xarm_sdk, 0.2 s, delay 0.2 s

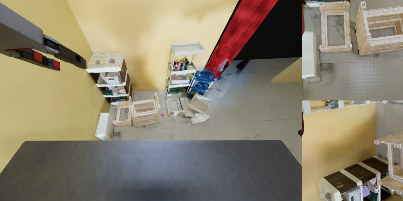R 264 -503 1255, 80 1 -60, -60 3 -80, 106. L 535 387 1251, 57 -3 -82, -1 -100 2, 106. Base. Head 0 54. Camera 136 1 1510, 59 0 -81, 0 -100 -1
right.set_servo_cartesian([263.7, -502.9, 1255.3, -127.1, 1.6, -90.4])
right.set_gripper_position(850)
left.set_servo_cartesian([535.3, 387.2, 1250.7, 178.4, -34.9, 0.1])
left.set_gripper_position(850)
base.move(0.0, 0.0, 0.0)
head.move(0.0, 54.0)

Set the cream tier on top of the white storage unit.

right.set_servo_cartesian([263.7, -502.9, 1255.3, -127.1, 1.5, -90.4])
base.move(16.4, -6.0, -2.3)
